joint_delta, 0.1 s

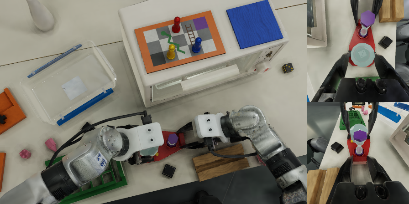R joints -31 -45 22 10 21 5 70, 248 -79 21, 2 87 -50, 100 -3 -1, 30. L joints -75 49 -65 -15 -41 53 -36, 250 9 35, 0 -50 -87, -100 -1 0, 52. Camera 142 16 819, 25 -5 -97, -21 -98 0

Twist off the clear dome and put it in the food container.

R500500500500500500500470 L534488575453429612604460
